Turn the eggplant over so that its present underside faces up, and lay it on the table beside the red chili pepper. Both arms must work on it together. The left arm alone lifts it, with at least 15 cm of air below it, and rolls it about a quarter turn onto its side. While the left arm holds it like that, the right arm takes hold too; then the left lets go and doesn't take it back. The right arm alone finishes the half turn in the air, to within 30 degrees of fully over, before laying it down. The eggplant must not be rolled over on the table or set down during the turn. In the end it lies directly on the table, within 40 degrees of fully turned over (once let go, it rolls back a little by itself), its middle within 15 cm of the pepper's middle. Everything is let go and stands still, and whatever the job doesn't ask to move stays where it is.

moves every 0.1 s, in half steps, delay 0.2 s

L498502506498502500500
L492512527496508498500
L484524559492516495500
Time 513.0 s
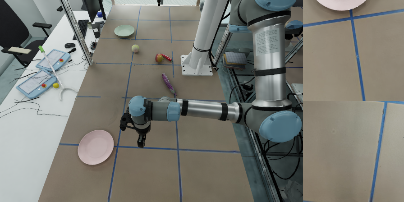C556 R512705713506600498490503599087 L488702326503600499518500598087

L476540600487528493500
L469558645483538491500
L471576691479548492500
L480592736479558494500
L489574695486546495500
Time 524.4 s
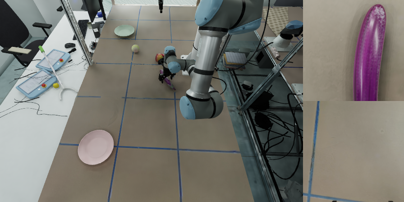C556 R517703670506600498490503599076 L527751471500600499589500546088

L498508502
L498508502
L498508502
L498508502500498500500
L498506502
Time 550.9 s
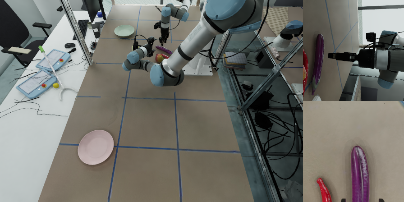C556 R524736579499600500559500581052 L504694522551523583507403522088

R500496498
hold
hold
hold
hold
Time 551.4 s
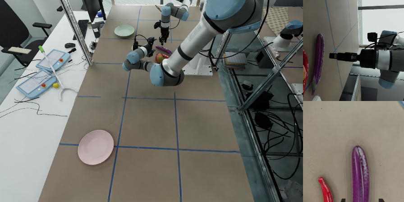C556 R524735579499600500559501581052 L504694522551523583507403522088

hold
hold
hold
hold
hold
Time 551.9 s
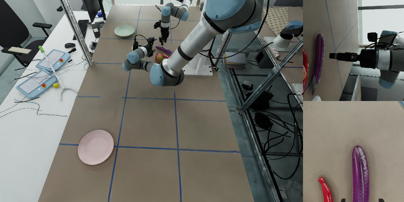C556 R524735579499600500559501581052 L504694522551523583507403522088

hold
hold
hold
hold
hold
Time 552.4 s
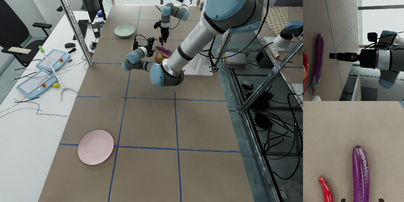C556 R524735579499600500559501581052 L504694522551523583507403522088

done
